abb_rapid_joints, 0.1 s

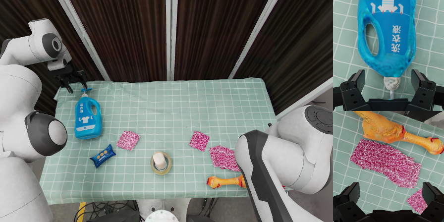R joints -21 -28 8 -156 4 129 95, 361 -336 230, 1 -2 -100, -40 92 -2, 85. L joints 24 59 -10 -49 7 85 132, 651 466 122, -36 -14 -92, -32 95 -2, 64. Camera 198 -37 890, 42 5 -90, 8 -100 -2
T_ROB_R: MoveAbsJ [-20.9,-27.6,8.1,-156.0,4.0,129.4,95.0], vmax, fine, tool0;
T_ROB_R: g_MoveTo 84.9;
T_ROB_L: MoveAbsJ [23.9,59.4,-10.3,-49.1,6.9,85.1,132.5], vmax, fine, tool0;
T_ROB_L: g_MoveTo 63.7;

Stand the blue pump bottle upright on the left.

T_ROB_R: MoveAbsJ [-20.6,-28.6,6.7,-155.0,4.1,126.4,92.0], vmax, fine, tool0;
T_ROB_R: g_MoveTo 85.0;
T_ROB_L: MoveAbsJ [22.3,64.4,-9.5,-42.3,8.6,84.2,134.3], vmax, fine, tool0;
T_ROB_L: g_MoveTo 63.6;
